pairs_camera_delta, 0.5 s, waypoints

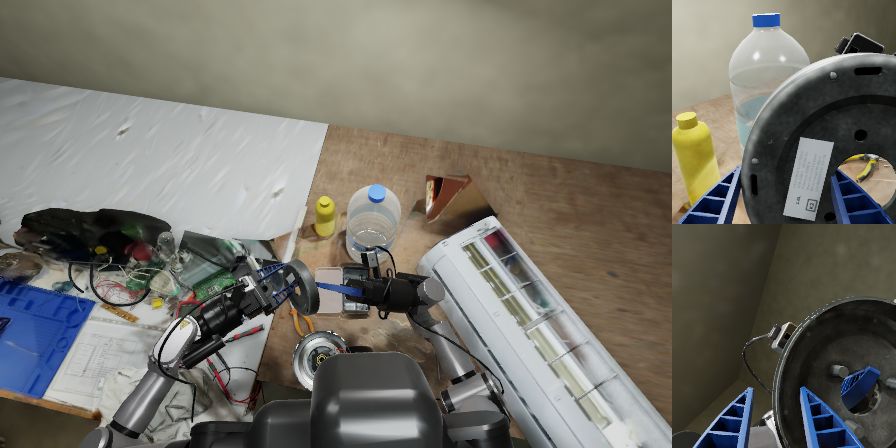R -34 152 885, -92 -20 -33, -35 9 93, 30. L -126 135 955, 82 -48 31, 57 72 -40, 53. Camera 1150, -1 -49 -87

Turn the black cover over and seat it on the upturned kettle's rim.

R: position x=+37 y=+8 z=+27 rotation rx=-8.9 ry=+8.7 rz=-5.5 grip=+1 | L: position x=-1 y=+2 z=-5 rotation rx=-1.8 ry=-2.4 rz=+2.3 grip=-40
